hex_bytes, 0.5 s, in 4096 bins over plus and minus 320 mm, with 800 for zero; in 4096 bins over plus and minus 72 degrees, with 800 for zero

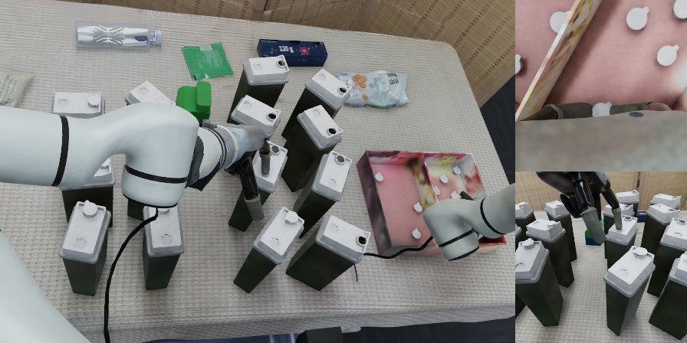R 654 835 431, -11 99 13, 78 0 63, 17, tips -12 99 115, -29 114 142, -31 81 89, -41 86 70, -56 84 59. L 164 631 351, 57 72 -38, 19 34 92, 94, tips -11 71 140, -2 152 148, 13 80 96, 28 85 79, 41 88 64. Camera 853, 21 83 51, 97 -25 0

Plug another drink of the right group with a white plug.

83C8016AD7FC801800FA58008008008008008008008008008008008008008008008147FE80D800800800000800800800800800800800800800800800800800800800
